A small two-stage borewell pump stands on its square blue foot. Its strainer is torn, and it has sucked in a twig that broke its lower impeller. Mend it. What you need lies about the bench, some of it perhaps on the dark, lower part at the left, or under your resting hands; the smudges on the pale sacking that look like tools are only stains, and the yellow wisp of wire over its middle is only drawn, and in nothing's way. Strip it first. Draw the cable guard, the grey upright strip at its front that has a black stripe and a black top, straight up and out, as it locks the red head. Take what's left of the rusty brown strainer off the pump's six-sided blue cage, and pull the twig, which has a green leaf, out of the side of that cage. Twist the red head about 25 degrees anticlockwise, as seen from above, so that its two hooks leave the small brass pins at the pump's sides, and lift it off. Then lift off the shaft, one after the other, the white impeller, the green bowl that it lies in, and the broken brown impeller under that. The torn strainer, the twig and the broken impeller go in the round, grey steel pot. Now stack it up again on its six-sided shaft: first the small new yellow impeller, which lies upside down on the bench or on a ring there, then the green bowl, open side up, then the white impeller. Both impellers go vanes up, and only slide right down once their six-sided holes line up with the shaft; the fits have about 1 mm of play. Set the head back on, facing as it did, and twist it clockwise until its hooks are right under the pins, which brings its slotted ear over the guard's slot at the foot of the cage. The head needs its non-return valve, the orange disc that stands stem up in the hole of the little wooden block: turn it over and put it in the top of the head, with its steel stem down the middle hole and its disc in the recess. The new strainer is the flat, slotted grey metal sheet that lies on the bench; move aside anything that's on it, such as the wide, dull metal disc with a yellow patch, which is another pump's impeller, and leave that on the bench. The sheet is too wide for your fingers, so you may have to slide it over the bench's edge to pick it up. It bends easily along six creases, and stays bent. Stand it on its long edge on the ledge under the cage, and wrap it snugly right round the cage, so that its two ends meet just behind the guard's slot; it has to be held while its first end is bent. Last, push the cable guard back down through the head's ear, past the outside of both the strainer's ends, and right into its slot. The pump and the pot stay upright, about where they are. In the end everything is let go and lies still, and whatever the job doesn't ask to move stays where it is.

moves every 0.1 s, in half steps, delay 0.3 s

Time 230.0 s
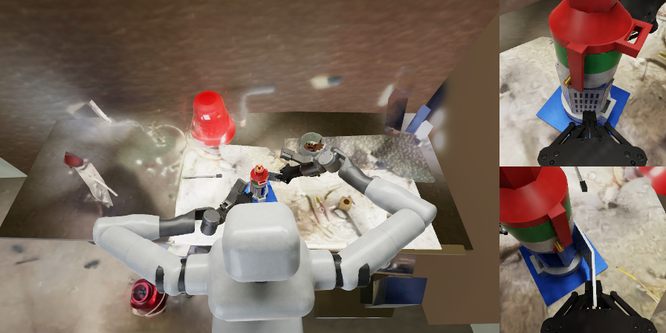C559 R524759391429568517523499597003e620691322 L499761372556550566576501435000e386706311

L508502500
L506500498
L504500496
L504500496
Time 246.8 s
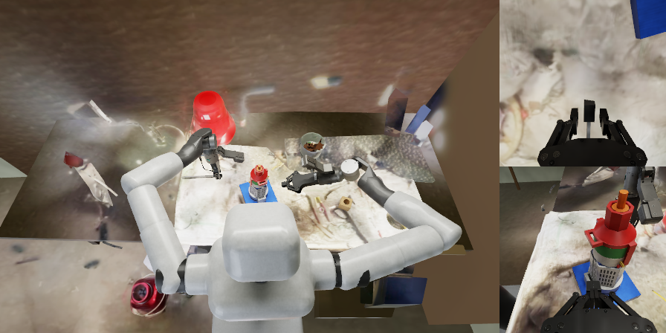C559 R526738370409542502502499600000e628687306 L459779404508600501503500400030e414681341

L498504500500500500470
L500504498500502500470
L500502500500502500483
L500502500500500500487
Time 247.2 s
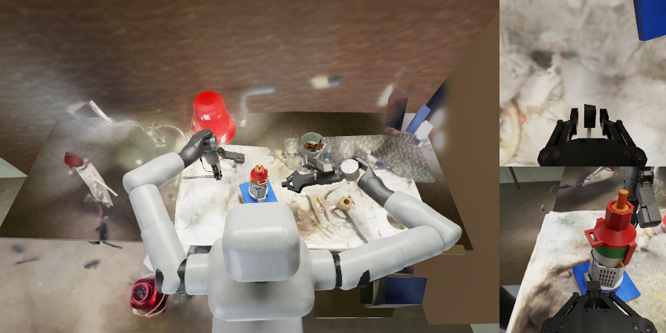C559 R526738370409542502502499600000e628687306 L459782404508600501503500400024e415681341

L500502498500500500487
L500502498500500500486
hold
hold
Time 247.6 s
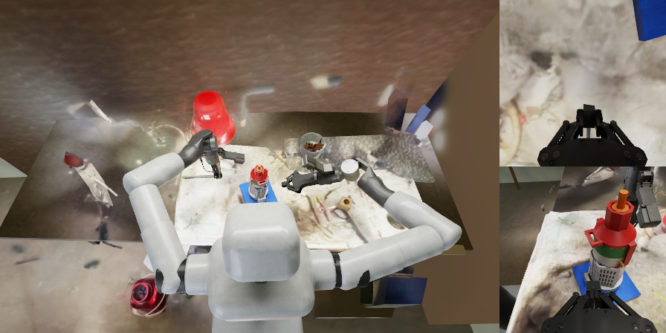C559 R526738370409542502502499600000e628687306 L459782404508600501503500400015e415681341

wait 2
L500456498500500498490
L504410496500500494490
L512390503507496480490
L520398499510494465490
L518404491508494462490
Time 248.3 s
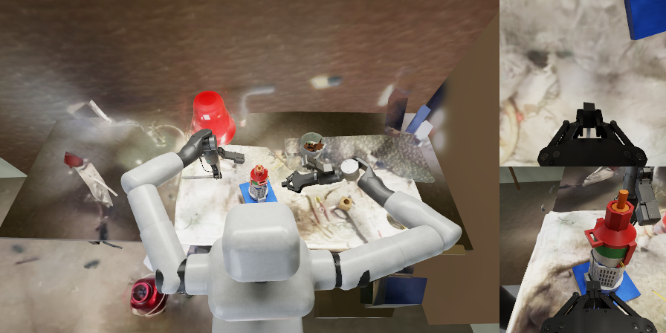C559 R526738370409542502502499600000e628687306 L459777402509600499503499400015e413679340

L520404491508494462490
L522404491510494461490
L522404493510494461490
L522404491510494461490
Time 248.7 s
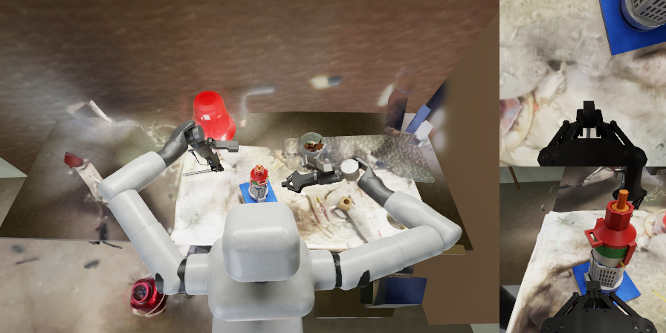C559 R526738370409542502502499600000e628687306 L463757401532595504507502400015e402674331

L520404491510492461490
L520406491510494461490
L520404491510494461490
L519406489508494462490
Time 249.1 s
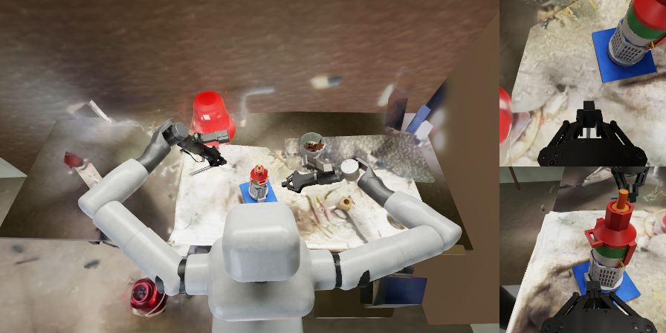C559 R526738370409542502502499600000e628687306 L468738398557582512513505401015e391675321

L519408489508494462490
L517410489508494462490e476528463
L517410487508494462490e478528465
L519410487508494462490
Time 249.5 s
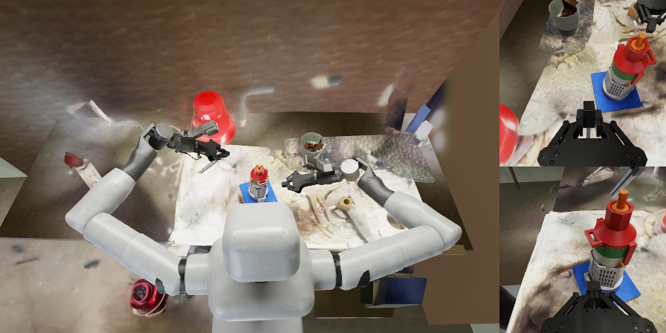C559 R526738370409542502502499600000e628687306 L473719396577561519519506402015e385678312

L519412487508494464490
L527424483508494464490
L533434476508494462490
L542456466505496478490
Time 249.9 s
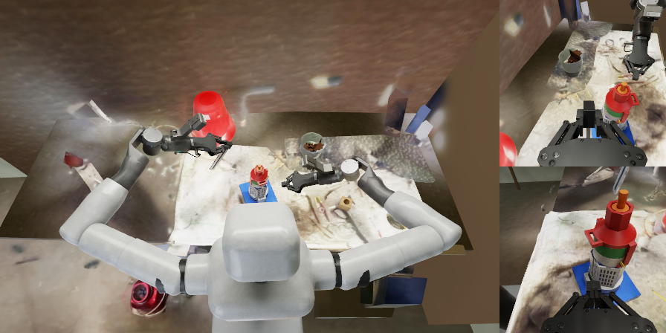C559 R526738370409542502502499600000e628687306 L478700393590537525525505403015e381682305

L550472461502500492490
L558470457
L535480474
L537488472
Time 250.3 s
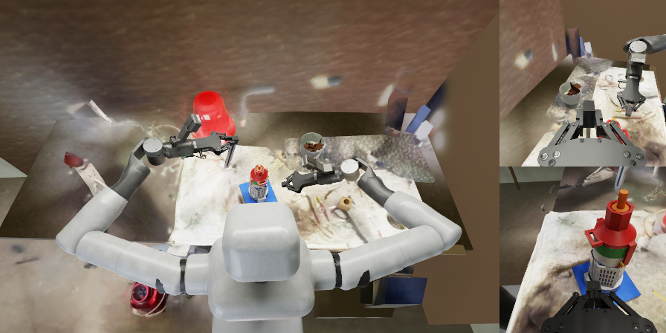C559 R526738370409542502502499600000e628687306 L485688388594517530530503405015e379684301

L548494467
L556494457
L542496468e502508508
L535496474504500494490e500514506
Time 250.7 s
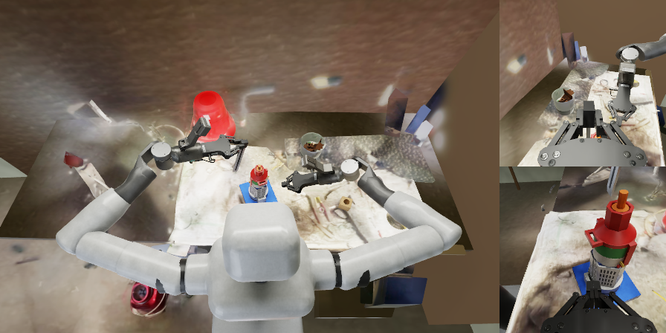C559 R526738370409542502502499600000e628687306 L494686382594516530530503405015e379684301

L531496478503498488490
L525500481501498488490
L519500485501498490490
L513500489502500494490
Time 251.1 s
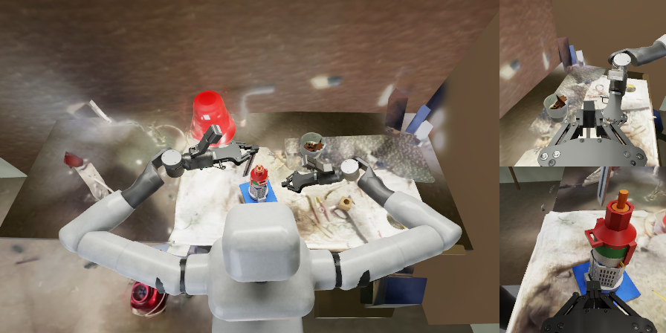C559 R526738370409542502502499600000e628687306 L502685376594512530530504405015e379685302

L512500491501500490490
L512498493503498486490
L514504491501498484490
L514502491501498484490
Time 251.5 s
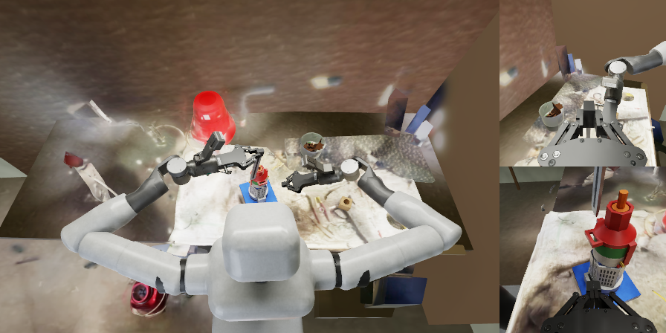C559 R526738370409542502502499600000e628687306 L506684373595505531531503405015e379687302

L512502491501498486490
L508502494502500494490
L504502498
hold
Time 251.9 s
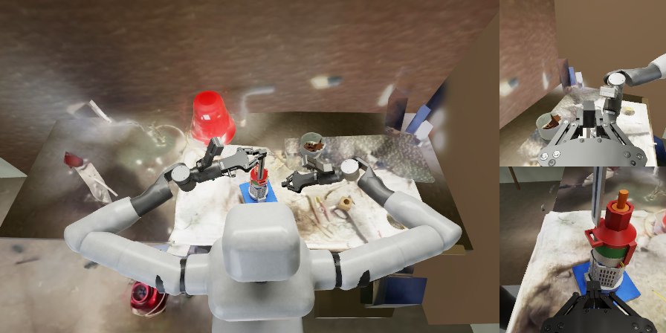C559 R526738370409542502502499600000e628687306 L508684372594494533533501406015e379689303

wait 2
L500504500
L502510498502502500490
L502512498
L502514500
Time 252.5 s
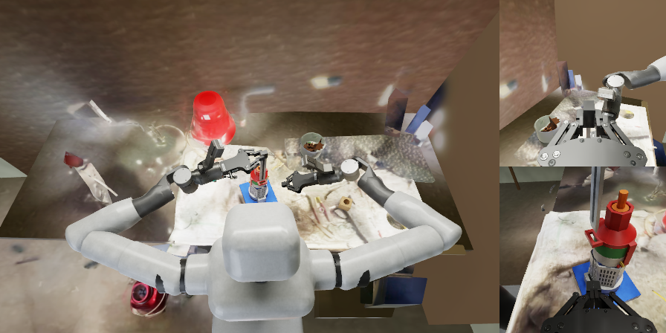C559 R526738370409542502502499600000e628687306 L509685371594492533533501406015e379689303

L500514500
L500512500
L500512500
L500514502
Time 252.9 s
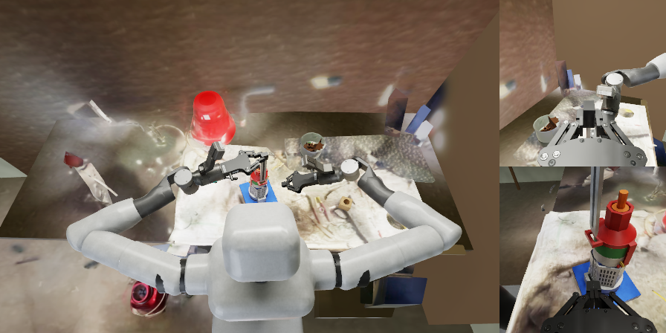C559 R526738370409542502502499600000e628687306 L509686371594492532532501405015e380690304

L500512502
L498512502
L498512502
L498512502
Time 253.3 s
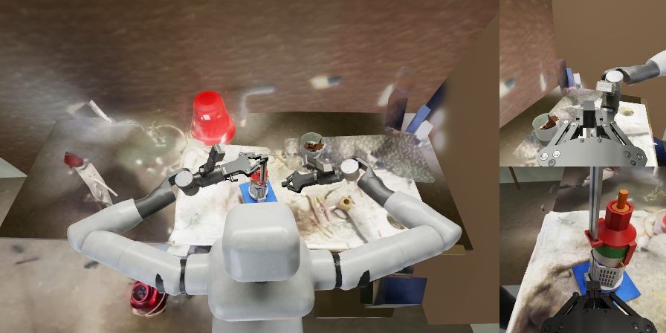C559 R526738370409542502502499600000e628687306 L510689371594492532532501405015e380691304

L500512500
L500514500
L500514500
L500514502
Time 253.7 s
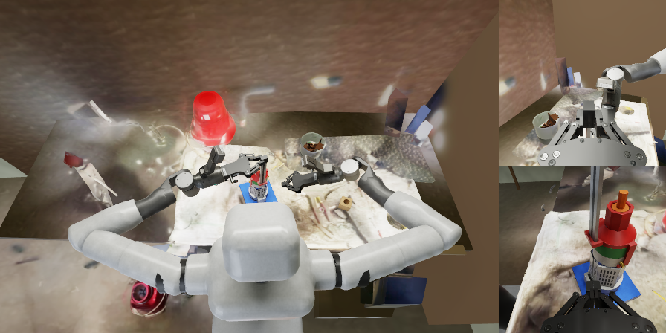C559 R526738370409542502502499600000e628687306 L509691371594492532532501405015e380691304

L500514502
L500514500
L500514500
L500514502
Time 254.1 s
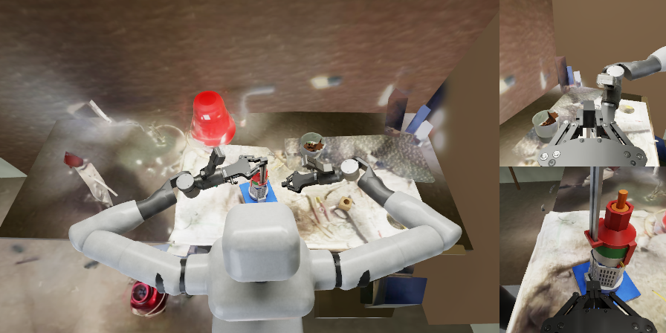C559 R526738370409542502502499600000e628687306 L509694371594492532532501405015e380692304

L500514502
L500514500
L500514500
L500514502
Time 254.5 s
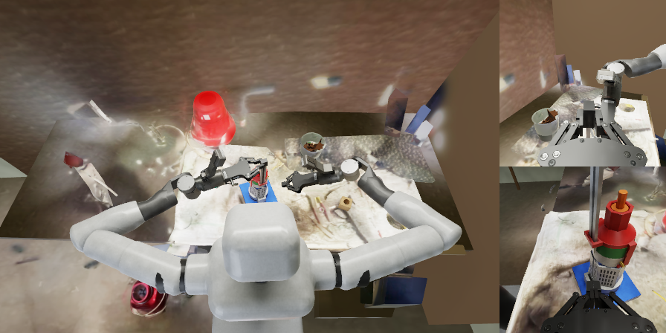C559 R526738370409542502502499600000e628687306 L509696371594492532532501405015e380692304

L500514502
L500516500
L500514500
L500514502
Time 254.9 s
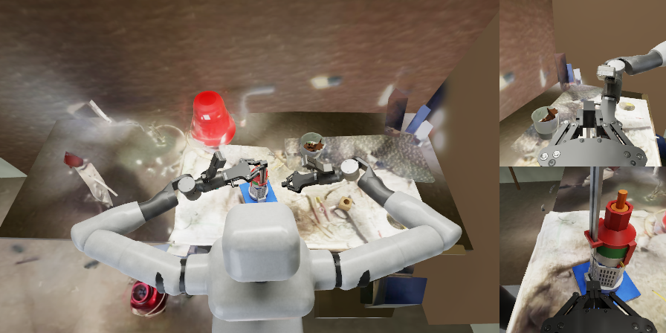C559 R526738370409542502502499600000e628687306 L509699371594492532532501405015e380693305

L500514500
L498514500
L500514500
L500516500
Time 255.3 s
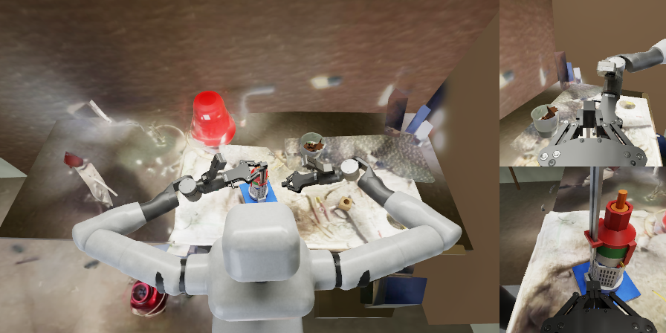C559 R526738370409542502502499600000e628687306 L509702371594492532532501405015e380694305

L500514502
L500514502
L500514500
L500514500
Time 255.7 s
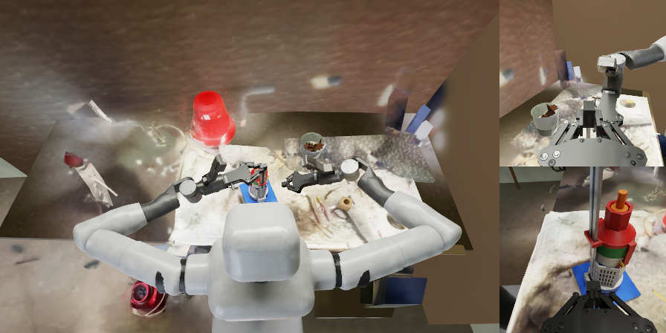C559 R526738370409542502502499600000e628687306 L509704371594492532532501405015e380695305

L500514500
L500514500
L500514500
L500514500
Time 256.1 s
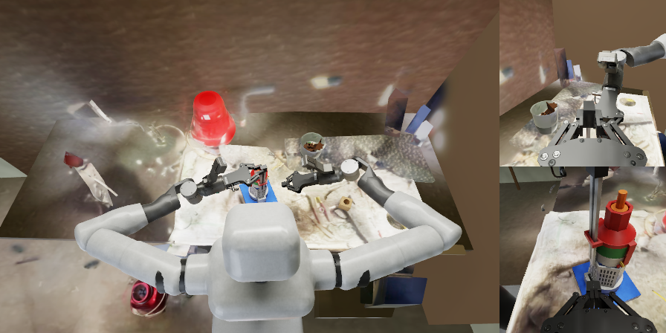C559 R526738370409542502502499600000e628687306 L509707371594492532532501405015e381695305

L500516500
L500514500
L500514500
L500516500
